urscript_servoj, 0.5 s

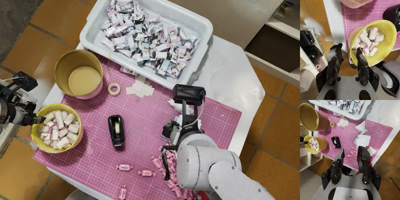R joints -18 -60 18 -110 -20 53 70, 414 5 270, 35 33 -88, 39 -90 -19, 40. L joints 64 6 -23 -110 -11 -1 -24, 255 411 107, 23 -26 -94, -4 -97 26, 39. Camera 288 20 1014, 20 10 -98, 46 -89 0
servoj([-0.3113, -1.0525, 0.3201, -1.9235, -0.3434, 0.9181, 1.2250]) # right
rq_move(171) # right
servoj([1.1099, 0.0988, -0.4007, -1.9135, -0.1875, -0.0122, -0.4218]) # left
rq_move(172) # left

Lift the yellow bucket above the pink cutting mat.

rq_move(170) # right
servoj([1.1150, 0.0671, -0.3969, -1.8952, -0.1707, 0.0030, -0.4161]) # left
rq_move(255) # left
